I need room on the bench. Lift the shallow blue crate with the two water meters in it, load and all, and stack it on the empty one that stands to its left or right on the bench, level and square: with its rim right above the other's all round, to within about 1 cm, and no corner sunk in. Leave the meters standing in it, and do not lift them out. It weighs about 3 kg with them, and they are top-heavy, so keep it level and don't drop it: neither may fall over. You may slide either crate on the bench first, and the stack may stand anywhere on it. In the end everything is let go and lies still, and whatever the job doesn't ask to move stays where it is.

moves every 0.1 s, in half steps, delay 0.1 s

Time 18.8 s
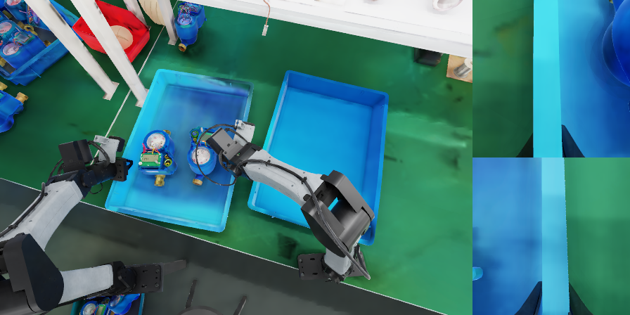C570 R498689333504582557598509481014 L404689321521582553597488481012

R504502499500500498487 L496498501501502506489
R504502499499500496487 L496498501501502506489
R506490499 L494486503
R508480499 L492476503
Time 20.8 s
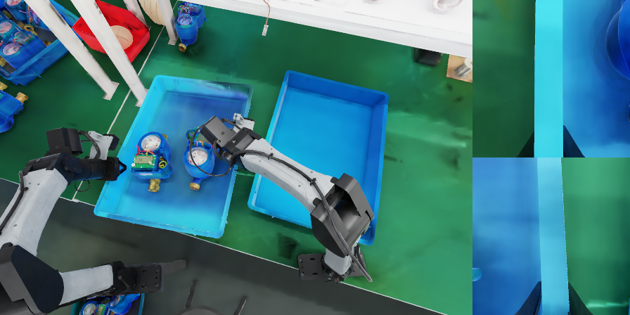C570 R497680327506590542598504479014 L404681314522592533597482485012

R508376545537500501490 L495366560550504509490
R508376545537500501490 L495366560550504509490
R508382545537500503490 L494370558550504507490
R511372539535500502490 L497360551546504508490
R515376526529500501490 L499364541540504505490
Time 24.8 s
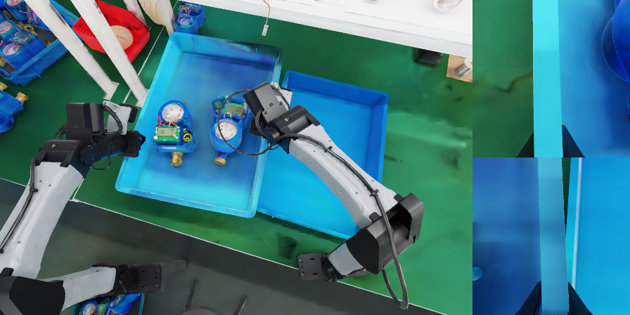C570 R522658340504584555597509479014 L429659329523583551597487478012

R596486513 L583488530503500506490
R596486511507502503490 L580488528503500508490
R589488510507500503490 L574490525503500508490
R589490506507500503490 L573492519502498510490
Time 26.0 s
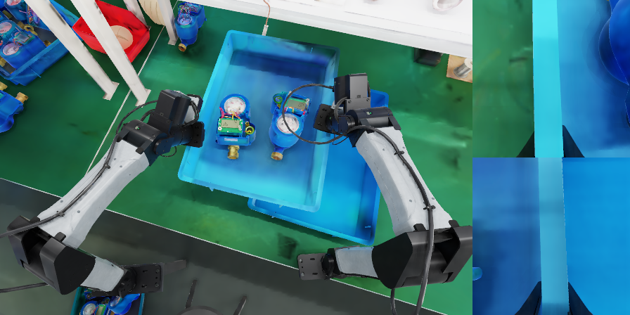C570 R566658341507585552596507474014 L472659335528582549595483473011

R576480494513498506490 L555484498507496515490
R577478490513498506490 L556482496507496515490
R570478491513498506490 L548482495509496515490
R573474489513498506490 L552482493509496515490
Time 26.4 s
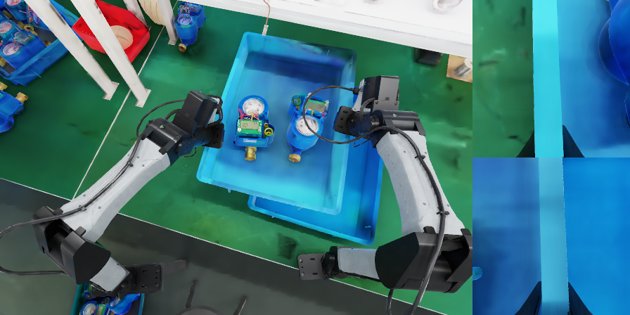C570 R579657338508586551596507473014 L485659333529583548595483472011

R574476484516498507490 L551482489509496517490
R569476487516498507490 L545480490511496516490
R570472483518500507490 L546480487511496516490
R568472481518498507490 L544480484511496518490
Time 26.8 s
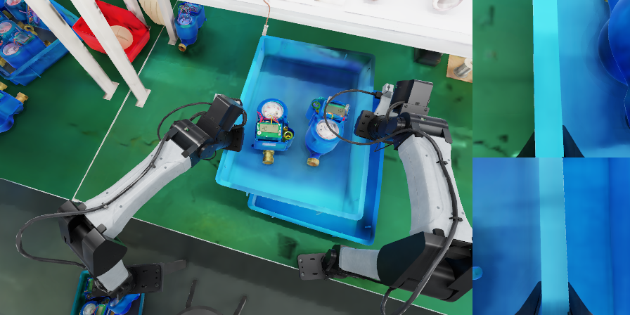C570 R590658334508586550596507472014 L496659331530583547594482471011

R559472487520498507490 L534480486513494518490
R560472485520498507490 L534484484513494518490
R560476483521498506490 L535486479514494520490
R558480483522498508490 L531490480516494519490
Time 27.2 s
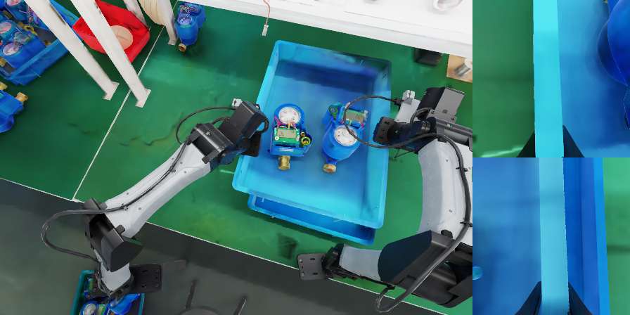C570 R602658328509587548595507471014 L509659326531584545594481470011

R554484484521498506490 L527496483516494519490
R530480497524496508490 L502492491516494519490
R521484504524496508490 L493494497518494521490
R516484509526496507490 L488494500518494521490
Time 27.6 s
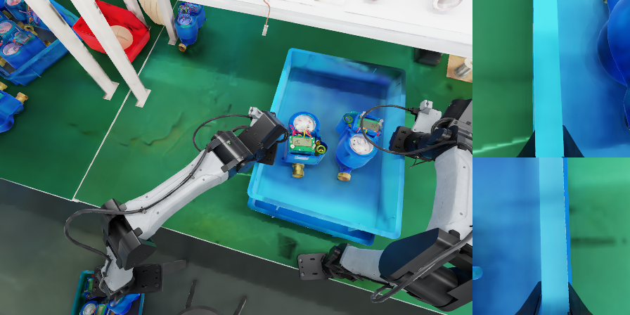C570 R611660323510588547595506470014 L517661321532584544593480470011

R511480514526496507490 L483490505520492521490
R509484517526498507490 L481494508520492521490
R508486519526498507490 L479498510520492521490
R504484522526498507490 L476494511520492521490
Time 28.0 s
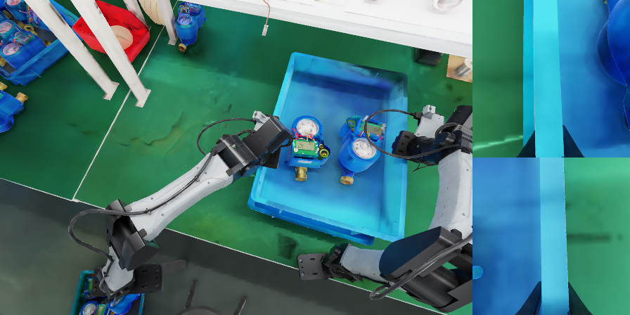C570 R613662321509588547595507470014 L519663320532584544593480469011

R502486522526498507490 L474498511518492521490
R498488523525496506490 L470502512518492521490
R498486525525496506490 L470502512518492521490
R496486525525496506490 L467506510518492519490
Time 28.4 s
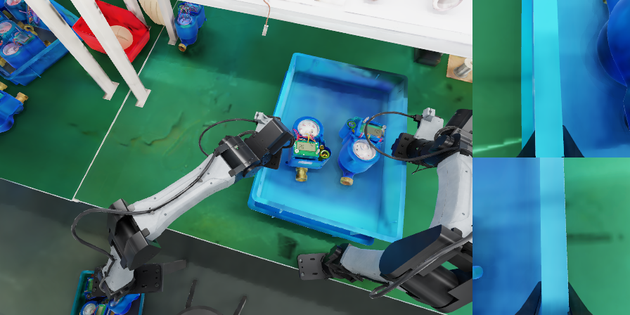C570 R613664321508587548595508469014 L519664320532584544593481469011

R498488523523496504490 L467510508518490519490
R496488521523496506490 L464506505516490519490
R493484520521496506490 L462500503514490520490
R494478521523496506490 L462496503514490520490
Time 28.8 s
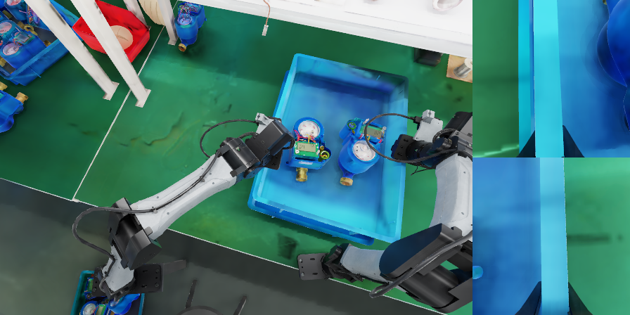C570 R614666320509587548595508469014 L520666321532583545593481468011

R494474523523496506490 L462494505516490519490
R494474523523496506490 L462492505516490519490
R492474524523496506490 L462492505516490519490
R490472524523496506490 L462490505514490520490
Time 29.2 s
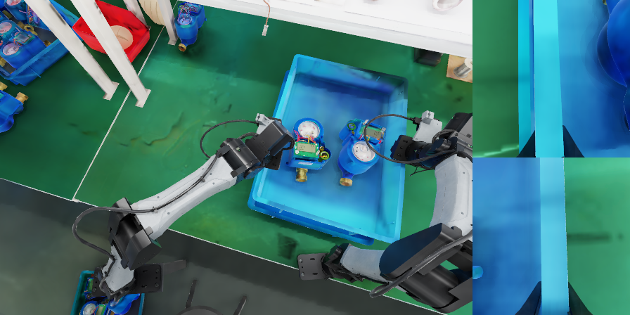C570 R614667320509587549595508469014 L520667321532583545593482468011

R490468524521496504490 L465488506513490518490
R490464524521496504490 L467488508513490516490
R489464520519496503490 L469488508511490514490
R489468518517498503490 L469492508508492513490
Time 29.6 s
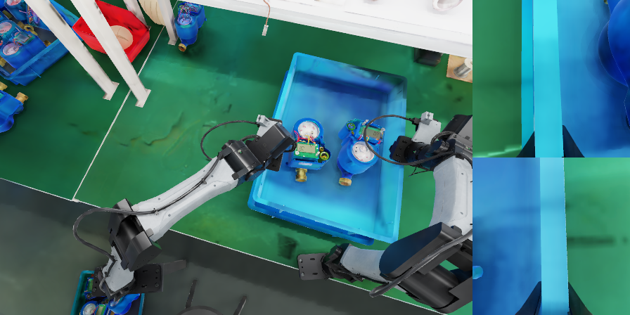C570 R614667321507586551595510470014 L520666321530582548594485468011

R492474514513498502490 L475498507506494511490
R496484511509500502490 L477508506502494510490
R497492507 L481516506500494510490
R499496504 L484518503500496510490
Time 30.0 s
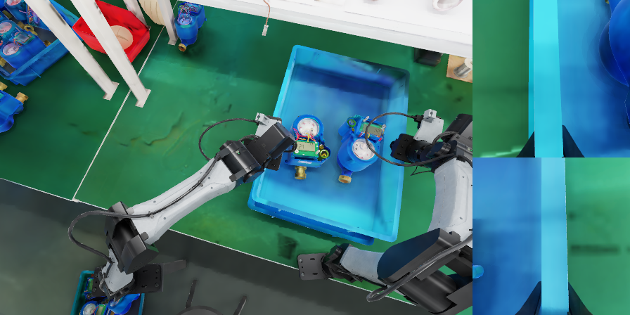C570 R613664323506583556595512472014 L519663321528581552594487469011

R499496504 L485518505499496508490
R501496504 L487518504499496508490
L487516504499496508490
L489516504499496508490
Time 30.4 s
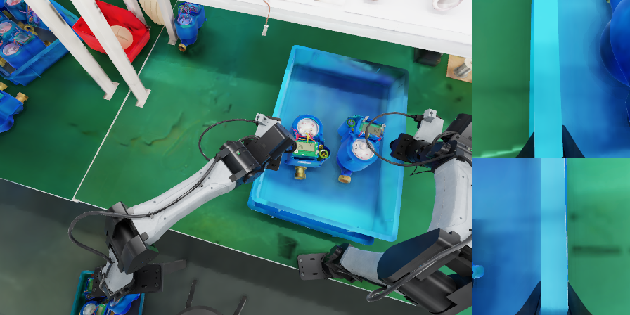C570 R612663323505582556595513473013 L518663321527581552594487470012

L491514506499498506490
L495512505
R504498499 L497512505
R504498499 L498512502
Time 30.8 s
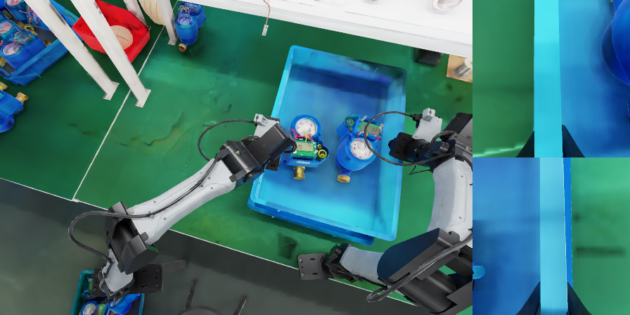C570 R611663324505582557595513473013 L517663321526582552595488471012

R504498499 L498512502
R504498499 L498512502
R504498499 L498512502
R504498499 L500510502
R504498499 L500510502
R504498499 L500510502
R504498499 L500510502
R504498499 L500510502
L500510502
L500510502
L500510500
L500510502
L500510502
R499504496498502498490 L504512499
R494508491 L505516495496502503490
R495512483494502499490 L504518491494502503490
R494516477490502500490 L502518487492502501490
R493518475490500500490 L502518487492502499490
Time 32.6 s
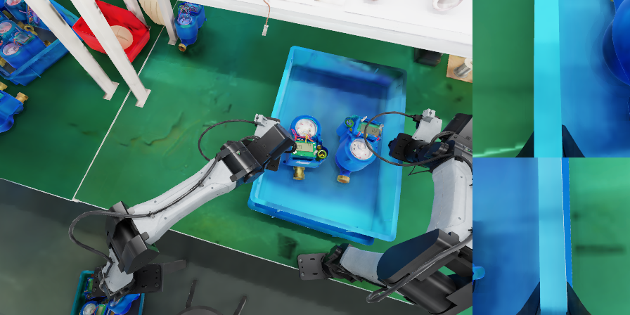C570 R611664323505583556595513471013 L517664321526582551595488471012

R493522473490500502490 L500520488490502500490
R494526477492500501490 L498526488492500499490
R494528481492500501490 L500530490492500499490
R495530485494498501490 L498534490494500499490
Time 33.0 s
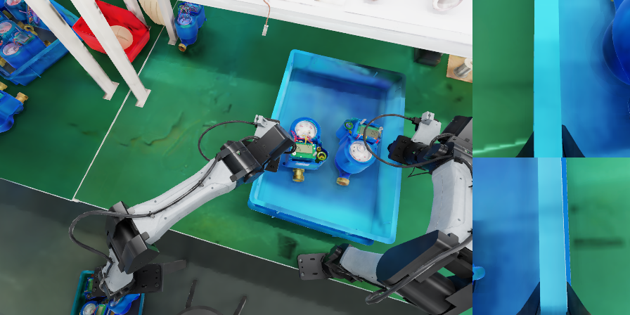C570 R611665321505584554594513470013 L517665320526583549595488470012

R496530489 L499536492
R494530489 L497536492
R492532489494498501490 L494532491
R490532492494496501490 L494532491
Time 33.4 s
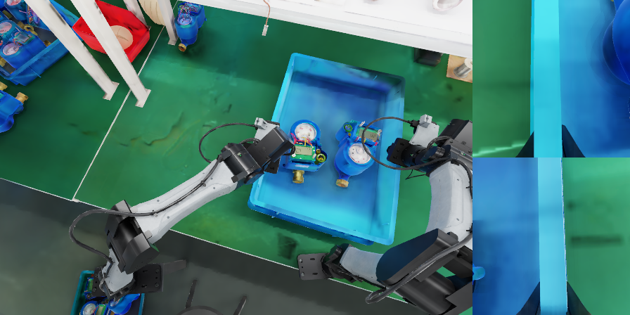C570 R612668320507584554594512469013 L518669320527583549594488470012

R490532492494496503490 L494532491
R491526494496496503490 L494524491
R491524494496496503490 L492522491
R491524494496496503490 L492522491
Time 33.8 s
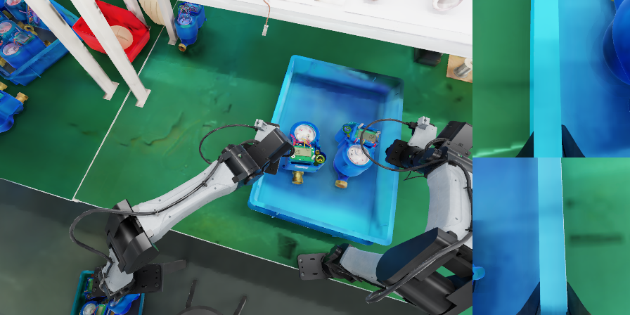C570 R612669320507584554594512469013 L518670320527583549594488469012

R491522494494496503490 L492522491494498501490
R491520494494496503490 L492522491494496501490
R491520494494496501490 L492522491494496501490
R491520494496496501490 L492520491494496501490
R491520494494496501490 L492520491494496501490
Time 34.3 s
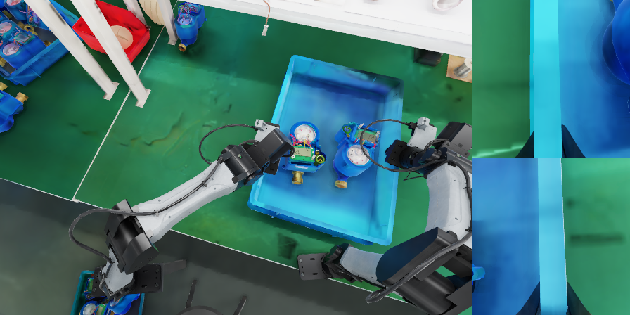C570 R612670320507584554594513469013 L518670320527583549594488469012

R493514493494496501490 L494520491494496501490
R493510495 L495518493494496501490
R495508495 L495518493494496501490
R495508495 L495518493494496501490
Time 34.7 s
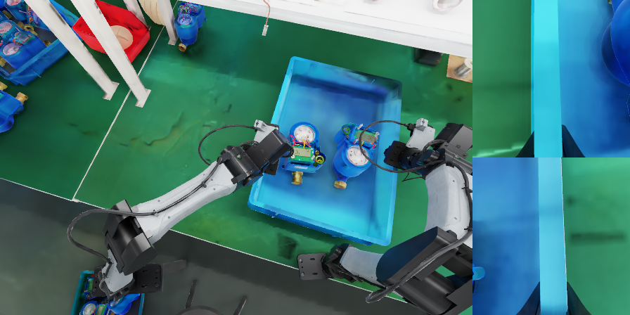C570 R612671320506584554594513469013 L517670320527583549594488469012

R497508494 L497516494494496501490
R497508494 L497516494494496501490
R497508494 L497516494494496501490
R499508496 L497516494494496501490
R499508496 L497514494494496501490
R497508496 L497514494494496501490
R497508496 L497514496494496501490
R499508496 L497514496494498501490
R499508496 L497514496
R499508496 L499514494
R499508496 L499514494
R499506496 L499512494
R499506496 L499514494
R499506496 L499514494
R499500492498498500540 L499506492496498501540
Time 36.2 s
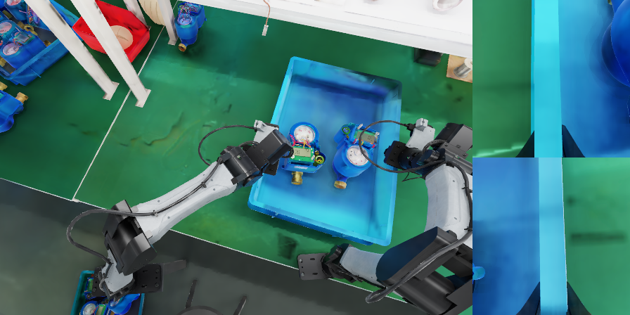C570 R612671320506584554594513469013 L517670320527583549594488469012

R498494490498498500540 L498502488496498501540
R488496490500504510540 L508494486495498493540
R471528487495512529529 L529486480490502479529
R464548482491516540520 L534480475487502474521
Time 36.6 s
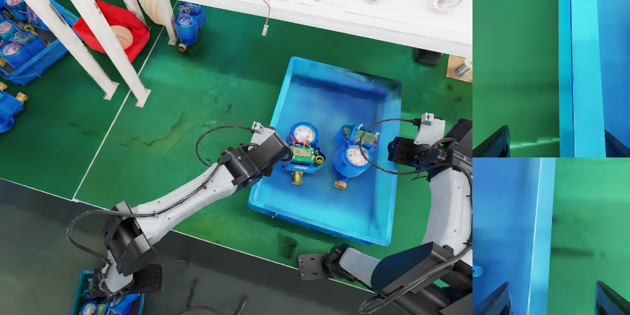C570 R615662320517580557597495478066 L511671320515583553596501471066

R465546484492518544506 L540476472484504470507
R462524479496518543500 L542458462484504468500
R460506473498518543500 L542446452484504468500
R457490467499518541500 L544428443486504466500
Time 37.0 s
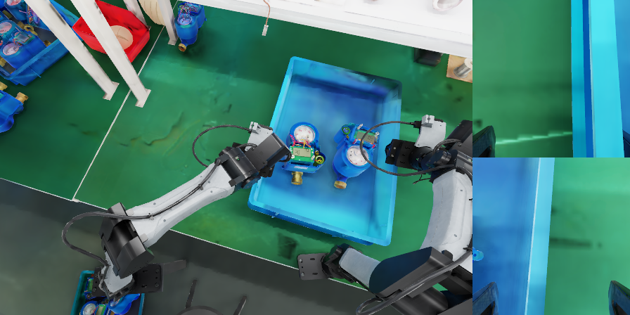C570 R614659315517582554597494478079 L508668318511584553596505471079

R455482468500518543500 L546412441487502462500
R456486469500518543500 L549406446488500459500
R459492475502516544500 L552406450488500457500
R462514491502516544500 L556434461486500458500
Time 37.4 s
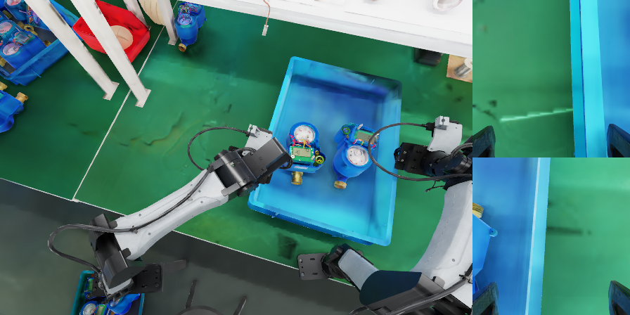C570 R613648308520582554597492477079 L505658311511584553595507470079

R464534505500516547500 L559460469487500460500
R463550511499516549500 L558478475485500462500
R463554511499516549500 L558484475483500464500
R463556511499516549500 L558484475483502464500
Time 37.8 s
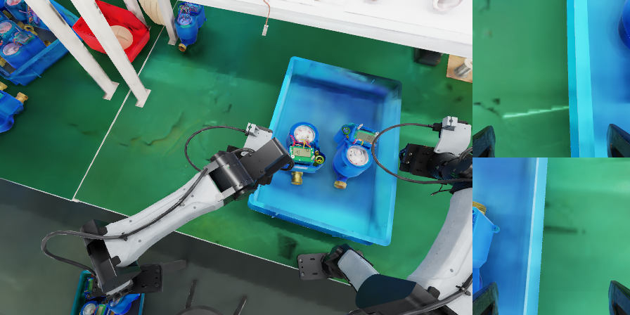C570 R613645307521581555597491477079 L505655311512583554595506471079

R465556510499516549500 L558484475483502464500
R467554510498516547500 L555490476482502467500
R471546509500516543500 L544498476481504473500
R477530506502516534500 L534506477482506481500
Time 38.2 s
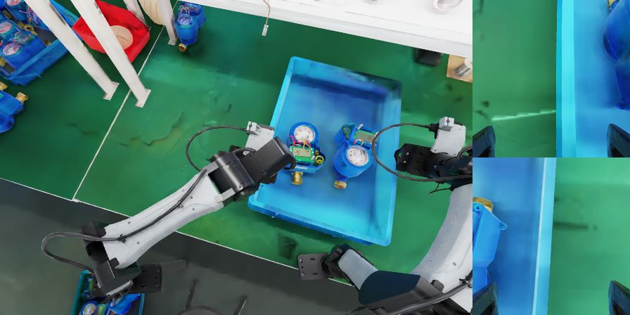C570 R611649308513584553597499477079 L509652310518582555596497473079

R485514505504516524500 L527510479483508487500
R492506501503514516500 L519510482488508490500
R496504501502512512500 L516508487491506494500
R500500500501510506500 L506510491494504499500
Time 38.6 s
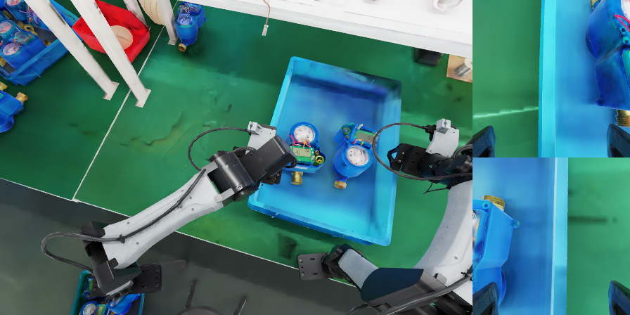C570 R608651308506584554596510473079 L513652308525583550595488472079

R502502500499506504500 L501510494
L499508496
L498508498
L498508498
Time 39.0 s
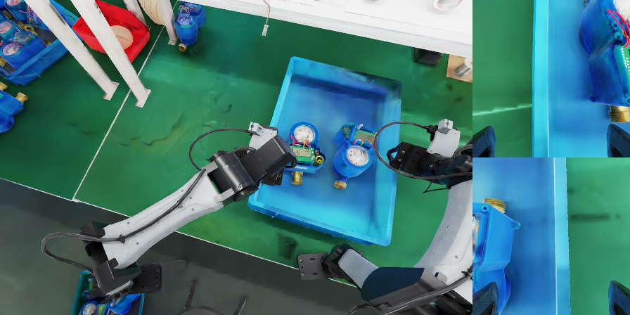C570 R608652308506584553595512470079 L513652308526584548595487471079

L498506500
R502496500 L498506500
R502496500 L498506502
R502496500 L498504502
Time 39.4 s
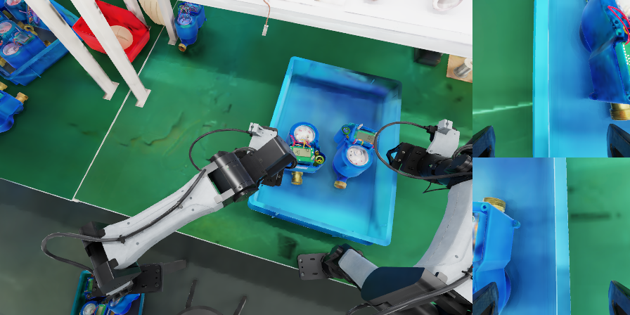C570 R608652308505585553595513470079 L513652307526584548595487471079

R504496501 L498504502
R504496501 L498504502
R502496502 L498504502
R502494502 L498504502
R502494502 L498504502
R502494502 L498504502
R502494502 L498504502
R502496502 L500504500
L500504500
hold
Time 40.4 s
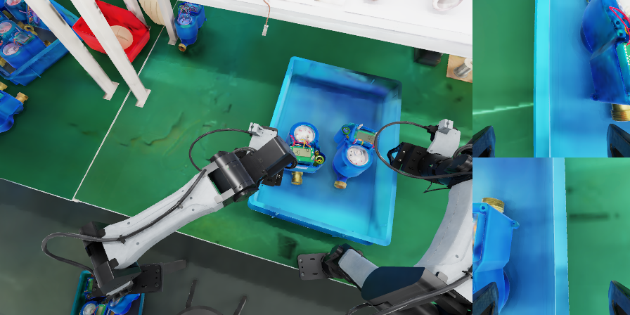C570 R608652308506585553595512470079 L513652307525584548595488471079

hold
hold
hold
hold
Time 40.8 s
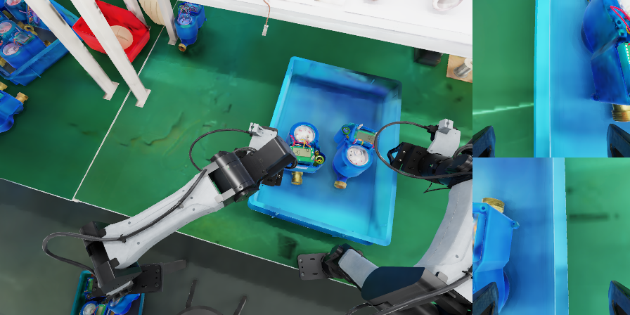C570 R608652308506585553595512470079 L513652308525584548595488471079

hold
hold
hold
hold
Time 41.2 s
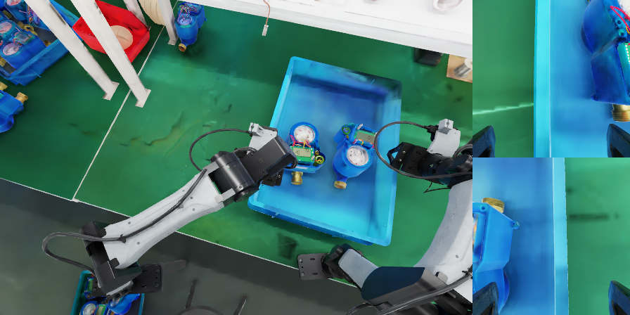C570 R608652308506585553595512470079 L513652308525584548595488471079

hold
hold
hold
hold
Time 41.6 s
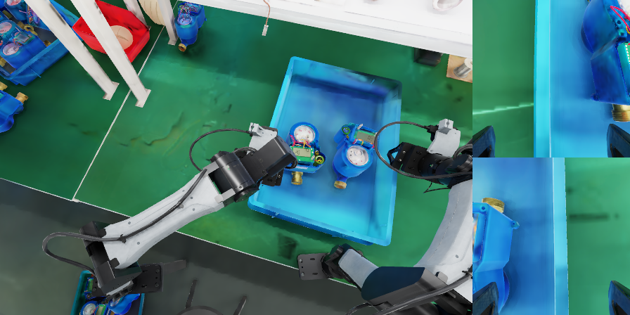C570 R608652308506585553595512470079 L513652307525584548595488471079

done
